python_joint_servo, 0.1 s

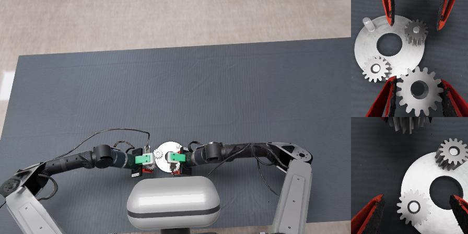R joints 12 146 -59 -35 -49 5, 340 -10 63, 7 64 -77, 99 -10 0, 62. L joints -16 133 -57 14 45 20, 340 92 83, -2 -65 -76, -100 3 0, 42. Camera 75 -12 1193, 39 -1 -92, -7 -100 -2
right.servo_j([0.204, 2.544, -1.023, -0.604, -0.851, 0.096])
right.gripper.move(0.062)
left.servo_j([-0.273, 2.326, -1.002, 0.248, 0.782, 0.344])
left.gripper.move(0.042)

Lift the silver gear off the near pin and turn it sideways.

right.servo_j([0.186, 2.548, -1.051, -0.578, -0.837, 0.015])
left.gripper.move(0.026)
